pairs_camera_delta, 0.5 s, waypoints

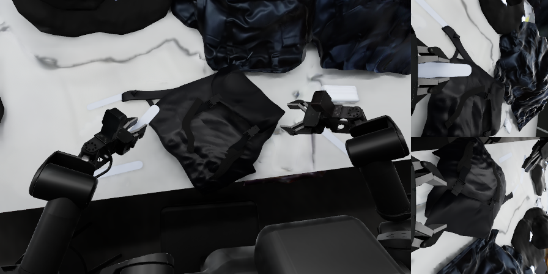R 269 -67 835, -69 -10 71, 36 -90 22, 74. L -215 -38 802, 39 -44 81, 81 59 -7, 29. Camera 955, 10 -24 -97

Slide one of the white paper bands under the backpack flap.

R: position x=-89 y=-13 z=+7 rotation rx=-0.6 ry=-0.2 rz=-15.4 grip=-12 | L: position x=+135 y=-33 z=+14 rotation rx=-3.2 ry=+8.6 rz=+36.3 grip=-4
